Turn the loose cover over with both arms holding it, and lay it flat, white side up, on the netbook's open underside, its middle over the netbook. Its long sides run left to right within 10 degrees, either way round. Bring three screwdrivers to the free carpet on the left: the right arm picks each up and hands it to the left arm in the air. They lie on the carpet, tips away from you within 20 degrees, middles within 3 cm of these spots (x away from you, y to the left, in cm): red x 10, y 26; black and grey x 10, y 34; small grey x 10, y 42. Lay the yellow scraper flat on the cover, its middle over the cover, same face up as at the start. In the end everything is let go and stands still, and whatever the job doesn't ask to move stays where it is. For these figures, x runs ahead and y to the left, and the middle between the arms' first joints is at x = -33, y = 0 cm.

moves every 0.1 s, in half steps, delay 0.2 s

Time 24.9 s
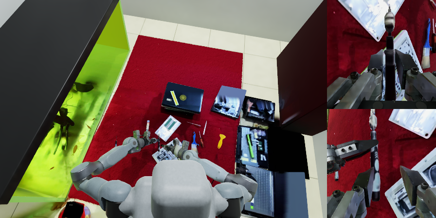C564 R505857348443570543578563501037e615772264 L490862358560574531577437501015e393759276

R616506505503494472500 L374516510502500540490
R621510513503494470500e537466486 L372522506500502544490
R621512513503494470500e531470485 L374520508500500544490
R623514512503496470500 L372520510500500544490
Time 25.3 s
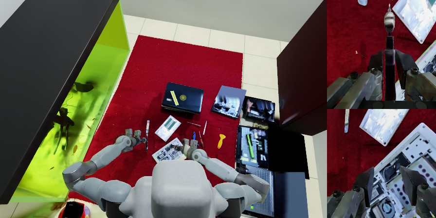C564 R528858348455580541588547506037e625764262 L464866359537588531592461500015e388752275

R625518510503496468505 L376526506500500542490
R623516512503496468505 L376532506500500540490
R625518510501496468500 L392544503499500530490
R629520510501496468500 L410550504499500522490
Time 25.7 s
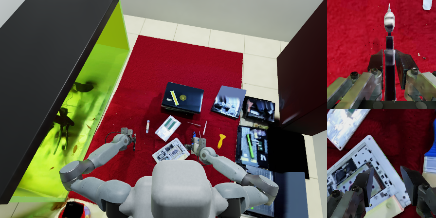C564 R553861350473587542596525509041e631757261 L438871361509595531600491500015e387750276

R615518509501496472500 L442548501499498512490
R600516505501496474500 L466542500
R570512505501496482500 L482528499
R546508502499498488500 L490518496
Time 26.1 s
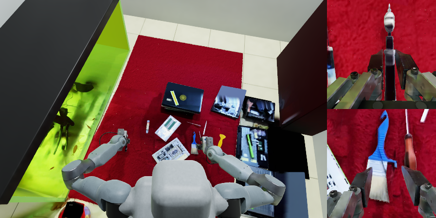C564 R576864352491590543599504513041e635751261 L426880362500595531600500500015e388751277

R522506499 L496508498
R508504500 L498504498e498494508
R504502498 L498502498e498492508
R502502500 L494500502
